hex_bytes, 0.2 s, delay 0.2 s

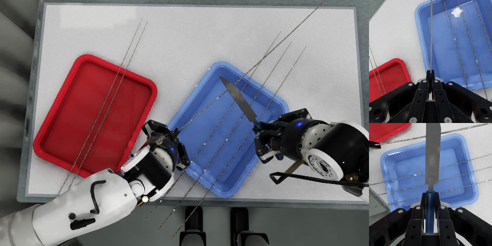R 158 618 79, -32 91 27, 75 7 65, 16. L -29 684 79, 19 87 45, 65 23 -72, 3. Camera 837, -1 99 15, 100 1 0

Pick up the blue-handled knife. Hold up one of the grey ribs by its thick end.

80C6FF8DB7FD7D97C9FFF800800800800800800FFF
